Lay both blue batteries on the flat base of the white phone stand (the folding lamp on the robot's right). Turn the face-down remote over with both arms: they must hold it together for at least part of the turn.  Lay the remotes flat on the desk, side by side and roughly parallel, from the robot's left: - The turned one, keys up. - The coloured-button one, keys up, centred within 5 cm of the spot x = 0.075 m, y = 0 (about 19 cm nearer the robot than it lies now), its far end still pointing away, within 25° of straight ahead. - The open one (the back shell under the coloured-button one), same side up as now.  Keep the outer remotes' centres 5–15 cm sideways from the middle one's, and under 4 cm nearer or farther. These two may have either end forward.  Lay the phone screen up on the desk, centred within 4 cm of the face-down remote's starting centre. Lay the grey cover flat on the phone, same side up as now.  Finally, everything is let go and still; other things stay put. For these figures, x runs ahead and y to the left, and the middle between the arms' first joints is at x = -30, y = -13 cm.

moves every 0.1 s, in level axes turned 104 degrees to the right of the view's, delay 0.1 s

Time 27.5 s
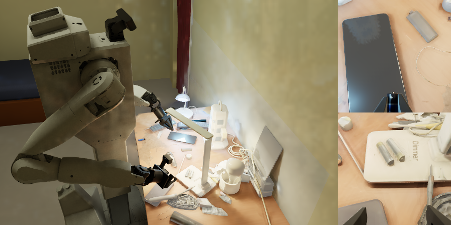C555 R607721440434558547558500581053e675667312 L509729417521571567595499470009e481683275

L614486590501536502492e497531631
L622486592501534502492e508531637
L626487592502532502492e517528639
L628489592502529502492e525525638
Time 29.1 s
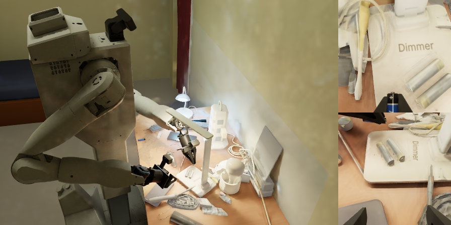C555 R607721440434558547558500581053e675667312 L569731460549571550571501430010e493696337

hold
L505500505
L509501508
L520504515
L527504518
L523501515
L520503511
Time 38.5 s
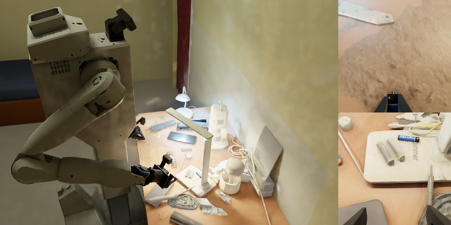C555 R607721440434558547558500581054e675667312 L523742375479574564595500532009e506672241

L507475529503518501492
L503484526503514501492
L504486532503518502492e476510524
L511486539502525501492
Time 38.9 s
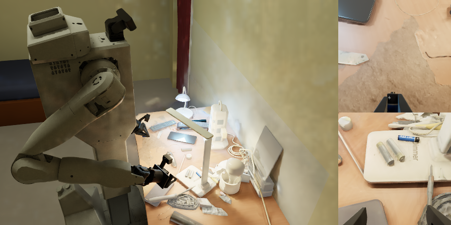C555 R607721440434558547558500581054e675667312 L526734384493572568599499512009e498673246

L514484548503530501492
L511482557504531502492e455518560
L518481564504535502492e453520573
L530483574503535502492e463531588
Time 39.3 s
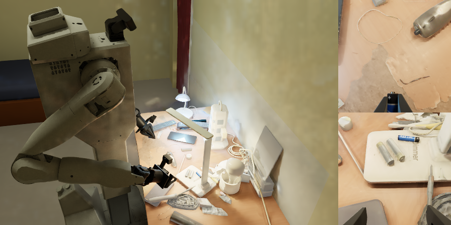C555 R607721440434558547558500581054e675667312 L531731396511571570599498486009e490677257

L542484585503535502492e471538605
L553484598502534502492e481544623
L565483609502534502492e488546640
L573485616502534502492e495544652
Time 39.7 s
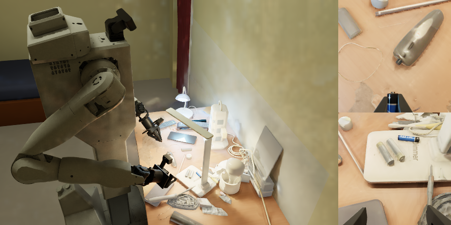C555 R607721440434558547558500581054e675667312 L537730407525570567594498467009e485683271

L581485622502533502492e501539662
L586488622502530502492e510535662
L591491620502527503492e519531661
L594493616502524503492e528525654
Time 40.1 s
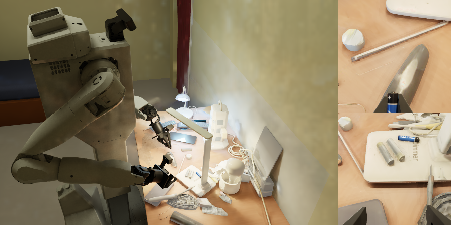C555 R607721440434558547558500581054e675667312 L548731424535570562588497453009e485691292

L595495609502520503492e535520645
L585495595502517503492e534513626
L575495580502514503492e532507607
L558494560502510502492e525503582
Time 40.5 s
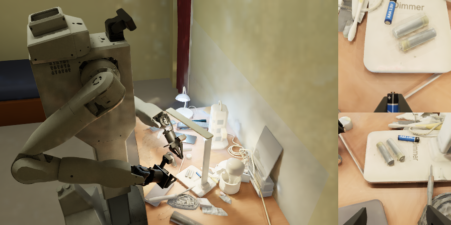C555 R607721440434558547558500581054e675667312 L565732444543570557581498442009e490697317

L540492542502507502492e517500556
L521492524502504501492e509499531
L505494509
L497502499
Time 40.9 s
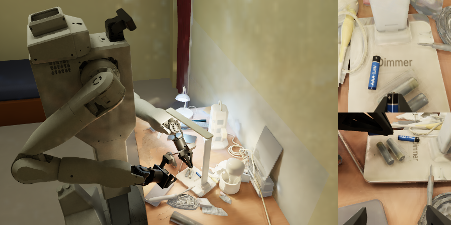C555 R607721440434558547558500581054e675667312 L578729457547569555576500435009e496698335

L497503498
L498502499
L499501499
hold
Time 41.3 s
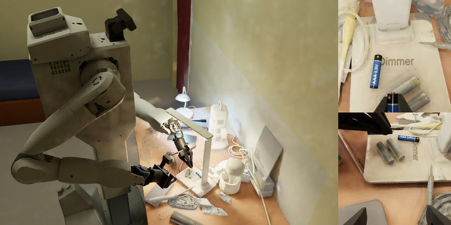C555 R607721440434558547558500581054e675667312 L578729457546569555576501435009e496698335

L504502503
L508502508
L517504516
L525502520
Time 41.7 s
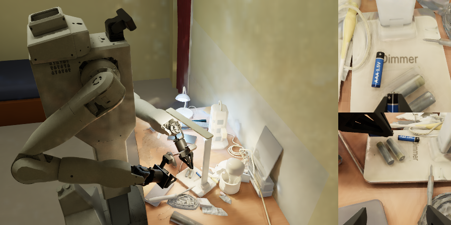C555 R607721440434558547558500581054e675667312 L578732459545570555577500436009e497698337

L523500516
L516501514e506497519
L511504513e502496517
L507506512
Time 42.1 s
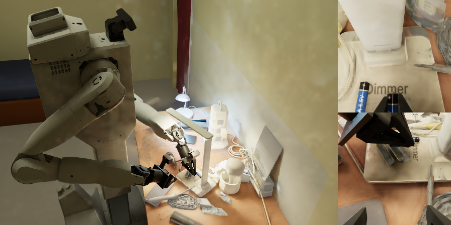C555 R607721440434558547558500581054e675667312 L586734463547570554576500435009e503698343

L507504510
L506504508
L505506505
L504509503
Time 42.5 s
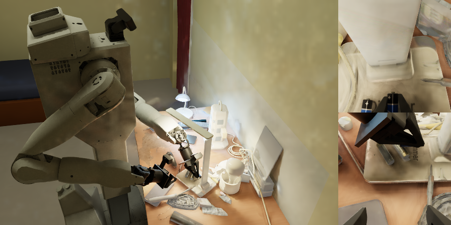C555 R607721440434558547558500581054e675667312 L588735468547569556576501436009e504698347

L504510501e498496508
L504508501e496496508
L502503503
L499502504500500501514
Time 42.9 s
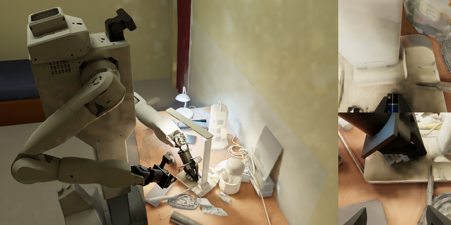C555 R607721440434558547558500581054e675667312 L590738467547569555576500435009e504697348

L499501503500499501510
L499501501499499501507
hold
L501498501
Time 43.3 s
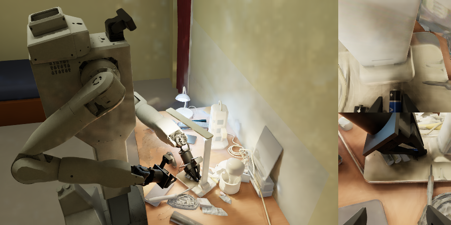C555 R607721440434558547558500581054e675667312 L589739468546570555577501436018e504697349

L501498501
L501498501
hold
hold
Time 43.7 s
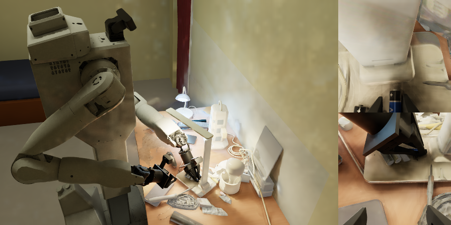C555 R607721440434558547558500581054e675667312 L589739468545570555577501436018e504697349

hold
L500493500
L499486500
L489479493
L477474489
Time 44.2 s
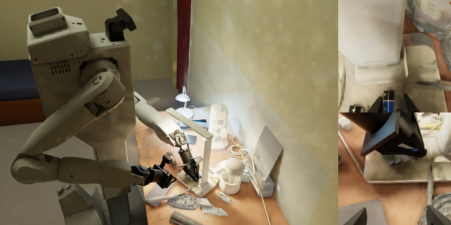C555 R607721440434558547558500581054e675667312 L590736467546571554576500435018e503697348

L456483480501495500528e465495472
L442493472500490501528e464497457
L435503466498482502515
L438508462496475501500
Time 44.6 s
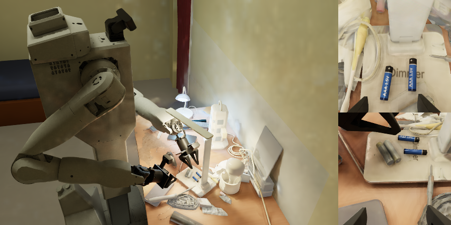C555 R607721440434558547558500581054e675667312 L573728461540570560582501443044e494696338

L446510458496472500500e517516428
L446507454496468499500e524515426
L438509453496466500500e528512427
L430512452495464501500e531509429
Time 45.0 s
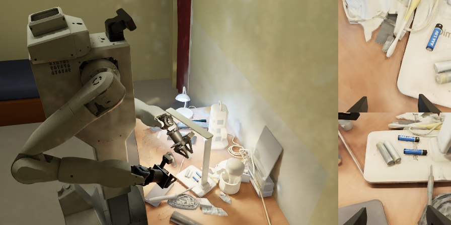C555 R607721440434558547558500581054e675667312 L558728452523571567594500467045e496700320

L432517453493465501500e531507438
L438521454491467500500e533505446
L454522461492474499500e526503460
L469518471494482499500e518501473
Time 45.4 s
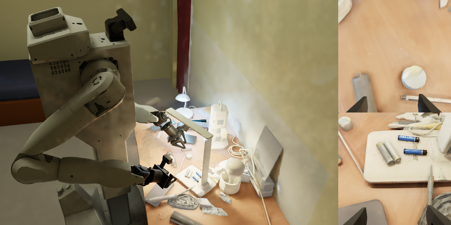C555 R607721440434558547558500581054e675667312 L534732440494576565600501508045e505702302

L491510485497493499500
L501502497
hold
hold
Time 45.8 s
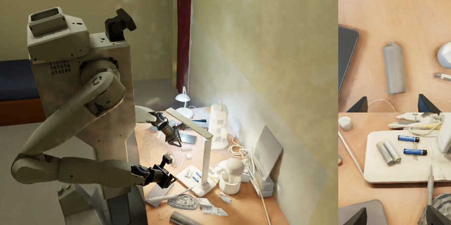C555 R607721440434558547558500581054e675667312 L529737433488579560598501519045e510703297

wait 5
L499503505499500499500
L499507509497500499500
L499512514496500499500
L497514516495500499500e494502523
L496513515496500499500e490500522
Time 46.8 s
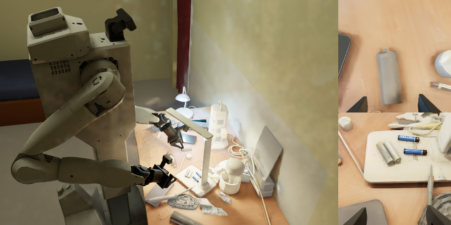C555 R607721440434558547558500581054e675667312 L529739437489581558598499519045e510704301

L494506511
L496507507499500501500
L500510504
L501510504e489498509
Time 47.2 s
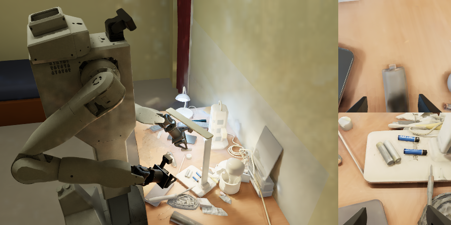C555 R607721440434558547558500581054e675667312 L527742441488582555598501520045e508704307

L500507505499500500500e486497509
L495505505
L491507504
L494509502
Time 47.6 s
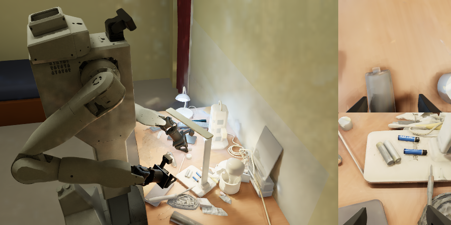C555 R607721440434558547558500581054e675667312 L529745443490583555598499519045e505703310

L496506501
L497503500499500500472e490497504
L498502500499500500472e490497503
L496502500499501501485
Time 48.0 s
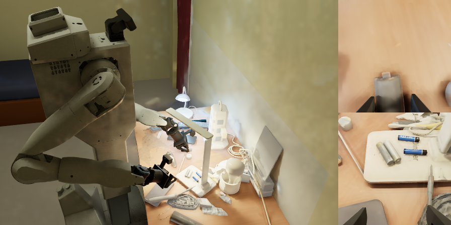C555 R607721440434558547558500581054e675667312 L529746444490583554598499519028e504703311

L496502499500500501495
L496503498500500501495
L499503498499500500495
L499501499499500500505
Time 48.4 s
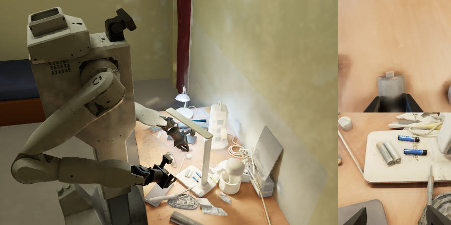C555 R607721440434558547558500581054e675667312 L528746444489583555598500519023e502702311

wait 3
L497494498
L494487497
L483483491500504500500
L473480488501507500500
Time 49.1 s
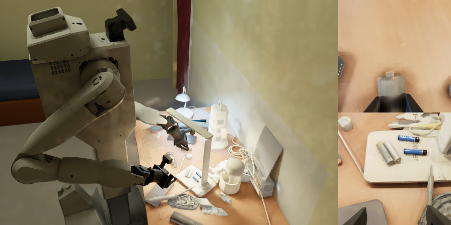C555 R607721440434558547558500581054e675667312 L527744443491584554598499518023e500701310

L468485485500507502500e447476488
L462490486501508503500e438468490
L464492489502511502500
L466496488501510502500e448465491
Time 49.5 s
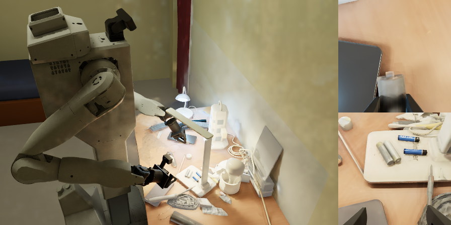C555 R607721440434558547558500581054e675667312 L518740438497584554600499508023e485694306

L470498489500507503500e456468495
L481497494500505502500
L485496499501502502500
L491500499502502500500e483485501
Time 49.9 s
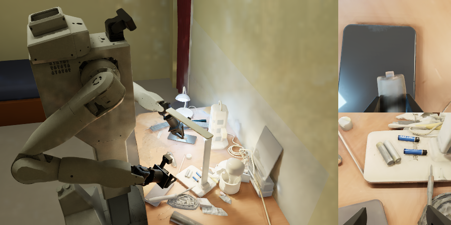C555 R607721440434558547558500581054e675667312 L507741433501584554600500497023e468682303

L493502497e482484502
L489501496
L485498501
L492500500
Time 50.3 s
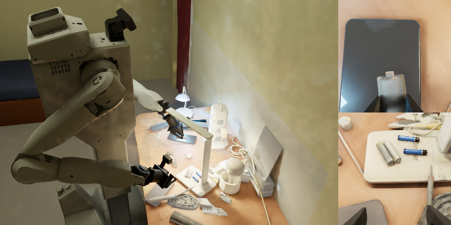C555 R607721440434558547558500581054e675667312 L506742431504584555600499495023e463678303

L497503500e490491505
L499505500e489490508
L497500502500501501516
L496497503500500501516
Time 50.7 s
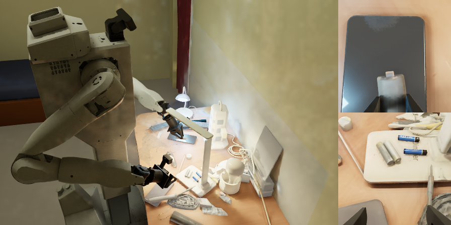C555 R607721440434558547558500581054e675667312 L505743431504583555600499494025e461676304

L498498501500500501510
hold
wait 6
L500493500
L500485499502500500500
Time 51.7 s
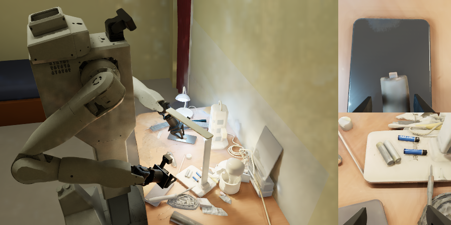C555 R607721440434558547558500581054e675667312 L504743432503583555600500495037e460675304

L500478496505500499500
L499477493507500499500
L498489493505500500540e491488490
L499503494503500500540e494492495
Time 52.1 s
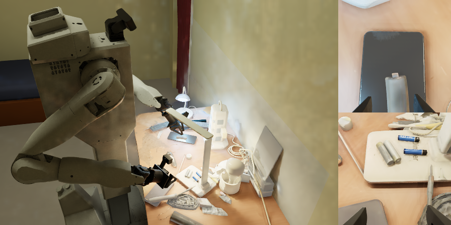C555 R607721440434558547558500581054e675667312 L504735431503579561600501495045e458672301

L500504497501501500538
L499500501500500500519
L500499501500500500508
hold
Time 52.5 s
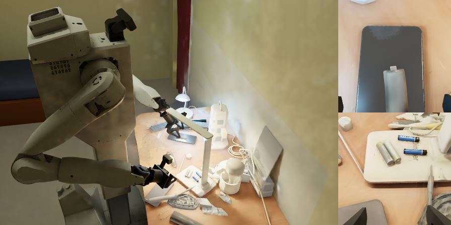C555 R607721440434558547558500581054e675667312 L504736429503578562600500494089e457671300

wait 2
L500506501499501500500
L498513501498501500500
L496515502
L500514501499501500500
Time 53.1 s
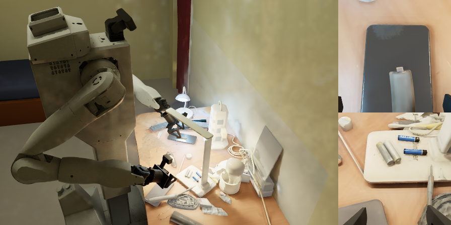C555 R607721440434558547558500581054e675667312 L502738430503579561600501494089e457671301

L502512500
L501509501499500500500
L500508502
L502506501
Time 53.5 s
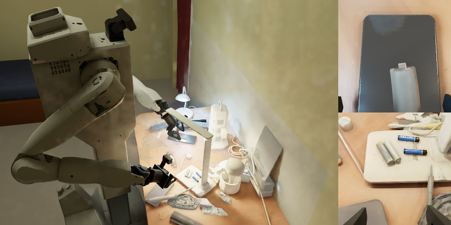C555 R607721440434558547558500581054e675667312 L502743430503580560600501494089e457672302

L502507500
L502508500
L501507500e499499504
L501506499499501500477e498498503
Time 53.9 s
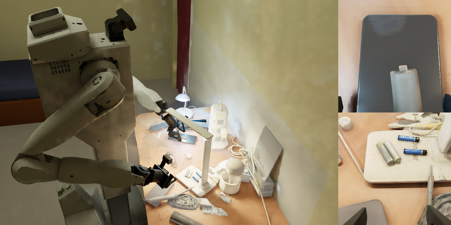C555 R607721440434558547558500581054e675667312 L502744431503579561600501494089e458672302

L500505498498501500477
L499501500499500500489
L500502499499500500489
L500502499499500500489
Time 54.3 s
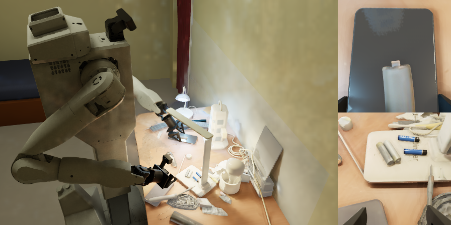C555 R607721440434558547558500581054e675667312 L503746430504580560600500493078e457672303

L500502499
L500502499
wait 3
L500495500
L500489500
L499481493500499500490
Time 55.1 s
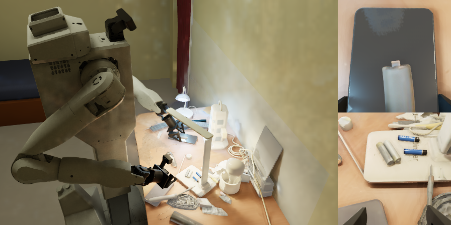C555 R607721440434558547558500581054e675667312 L503745430504581559600500493078e457672303

L500473487501498500490
L495470473503496500490
L492474461502494500490
L481483450501491500490
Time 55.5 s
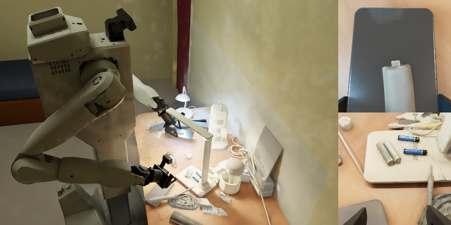C555 R607721440434558547558500581054e675667312 L502737423501581559600501497078e455667296

L473491446501489500490
L461493447501487500490
L454495449501486501490
L467495469501491501490e499475468
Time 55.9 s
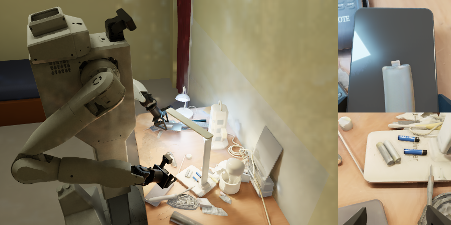C555 R607721440434558547558500581054e675667312 L491735402494581558599499512078e453656278

L468497470501491501490e500475471
L467499465502489500490
L463507460500489500490
L457513462499489501490
